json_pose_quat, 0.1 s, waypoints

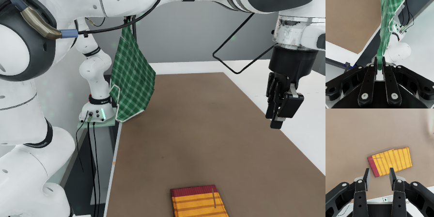R 581 -418 340, 0 0 -100, -27 -96 0, 40. L 212 234 480, -20 39 -90, -83 -56 -6, 12. Camera 297 -800 595, 7 87 -49, 100 -8 0
{"right": {"position": [0.581, -0.418, 0.340], "rotation": [0.002, 0.991, -0.135, -0.001], "gripper": 0.040}, "left": {"position": [0.212, 0.234, 0.480], "rotation": [0.129, -0.864, 0.450, 0.185], "gripper": 0.012}}

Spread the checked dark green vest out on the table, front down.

{"right": {"rotation": [0.001, 0.991, -0.133, -0.001]}, "left": {"position": [0.178, 0.182, 0.518], "rotation": [0.145, -0.801, 0.539, 0.216], "gripper": 0.000}}
